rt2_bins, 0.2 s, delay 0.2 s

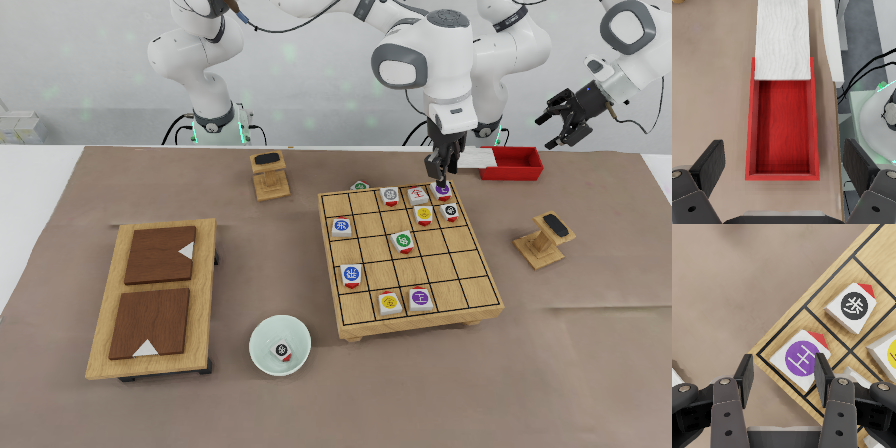R 400 204 161, 15 20 -97, 79 -61 0, 50. L 225 480 125, 0 -56 -83, -100 0 0, 87. Camera 1052 -54 873, -59 1 -81, 0 100 2

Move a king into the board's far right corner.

0 149 120 128 130 126 111 110 129 128 127 128 128 128 0
